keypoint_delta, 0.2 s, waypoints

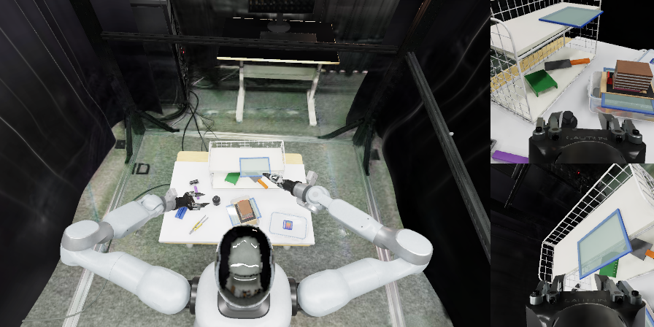R 116 1108 688, -63 47 62, 59 80 -1, 45. L -184 1269 649, 72 57 40, 49 0 -87, 56. Camera 1406, 1 82 57, 100 -1 0

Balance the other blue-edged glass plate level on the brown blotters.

R512519482500474505477475505 L500500500498500504502500496
